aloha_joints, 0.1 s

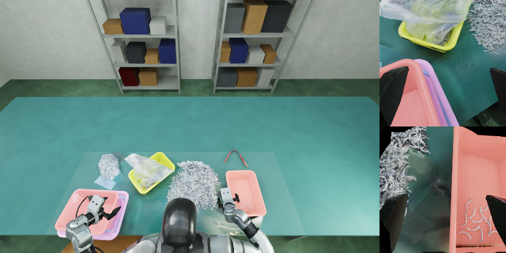R joints -7 -66 -4 -43 92 54 -50, 257 -225 108, 73 -11 -68, 10 -96 27, 82. L joints 54 66 95 -6 -50 45 -80, 150 350 255, 71 -38 -59, -46 -89 2, 82. Camera -75 -26 1082, 66 3 -75, 4 -100 0
[0.942, 1.151, 1.660, -0.102, -0.872, 0.787, -1.405, 1.00, -0.128, -1.153, -0.062, -0.752, 1.597, 0.938, -0.874, 1.00]

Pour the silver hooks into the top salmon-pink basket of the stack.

[0.942, 1.151, 1.660, -0.102, -0.872, 0.787, -1.405, 1.00, -0.149, -1.174, -0.030, -0.749, 1.667, 0.932, -0.981, 1.00]
